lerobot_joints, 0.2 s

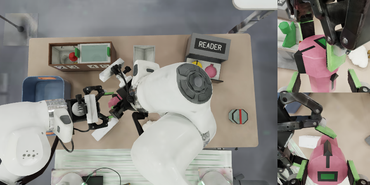R joints 26 8 13 -95 25 116 -11, 469 68 285, -6 46 -88, 67 -64 -38, 60. L joints -37 -19 15 -136 -55 134 95, 462 99 252, 12 -76 -64, -99 -16 0, 74. Camera 457 -1 845, 8 1 -100, -2 -100 -1
{"right_j1.pos": 26.2, "right_j2.pos": 7.8, "right_j3.pos": 12.8, "right_j4.pos": -95.3, "right_j5.pos": 24.5, "right_j6.pos": 115.6, "right_j7.pos": -11.5, "right_grip.pos": 73, "left_j1.pos": -37.0, "left_j2.pos": -19.1, "left_j3.pos": 15.4, "left_j4.pos": -135.8, "left_j5.pos": -54.6, "left_j6.pos": 133.7, "left_j7.pos": 94.8, "left_grip.pos": 90}

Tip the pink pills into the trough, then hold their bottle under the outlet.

{"right_j1.pos": 26.2, "right_j2.pos": 7.8, "right_j3.pos": 12.8, "right_j4.pos": -95.3, "right_j5.pos": 24.5, "right_j6.pos": 115.6, "right_j7.pos": -11.5, "right_grip.pos": 24, "left_j1.pos": -37.4, "left_j2.pos": -18.3, "left_j3.pos": 15.1, "left_j4.pos": -135.6, "left_j5.pos": -55.6, "left_j6.pos": 134.6, "left_j7.pos": 95.3, "left_grip.pos": 90}
